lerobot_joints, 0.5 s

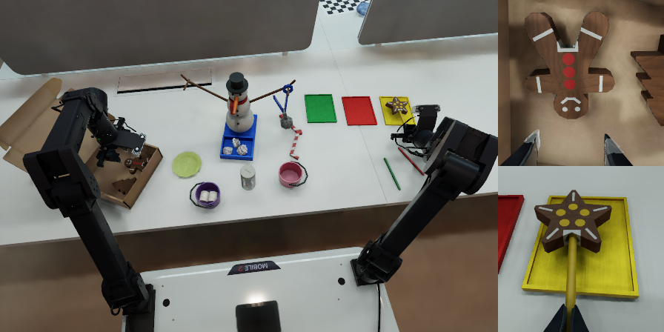R joints -42 116 60 21 -33 -19, 431 -571 37, 86 -5 -51, -8 -100 -3, 6. L joints 9 122 107 -73 0 115, 419 370 66, 0 1 -100, -96 28 0, 44. Camera -101 5 824, 49 -3 -87, -11 -99 -2
{"right_j1.pos": -41.9, "right_j2.pos": 116.0, "right_j3.pos": 60.4, "right_j4.pos": 20.8, "right_j5.pos": -33.4, "right_j6.pos": -18.8, "right_grip.pos": 7, "left_j1.pos": 8.9, "left_j2.pos": 121.9, "left_j3.pos": 107.3, "left_j4.pos": -72.5, "left_j5.pos": -0.1, "left_j6.pos": 115.4, "left_grip.pos": 50}

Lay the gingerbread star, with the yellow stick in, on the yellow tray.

{"right_j1.pos": -42.0, "right_j2.pos": 116.3, "right_j3.pos": 60.4, "right_j4.pos": 21.2, "right_j5.pos": -33.1, "right_j6.pos": -18.8, "right_grip.pos": 0, "left_j1.pos": 8.9, "left_j2.pos": 121.9, "left_j3.pos": 107.3, "left_j4.pos": -72.5, "left_j5.pos": -0.1, "left_j6.pos": 115.4, "left_grip.pos": 49}
